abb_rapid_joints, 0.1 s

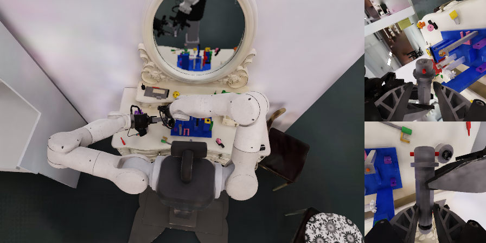R joints 52 -88 -42 -110 24 4 24, 393 119 232, 40 35 -85, -2 93 37, 20. L joints -59 -17 93 -113 58 -17 45, 350 138 222, 26 -93 -26, 39 35 -85, 33. Camera -199 12 1242, 47 2 -88, 6 -100 1
T_ROB_R: MoveAbsJ [51.9,-88.0,-41.5,-110.2,24.4,4.4,24.1], vmax, fine, tool0;
T_ROB_R: g_MoveTo 19.8;
T_ROB_L: MoveAbsJ [-59.1,-16.6,92.7,-113.1,57.8,-16.8,45.1], vmax, fine, tool0;
T_ROB_L: g_MoveTo 32.8;

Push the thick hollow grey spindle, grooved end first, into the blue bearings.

T_ROB_R: g_MoveTo 0.0;
T_ROB_L: MoveAbsJ [-64.4,-16.4,97.8,-112.5,58.8,-17.8,46.6], vmax, fine, tool0;
T_ROB_L: g_MoveTo 33.2;
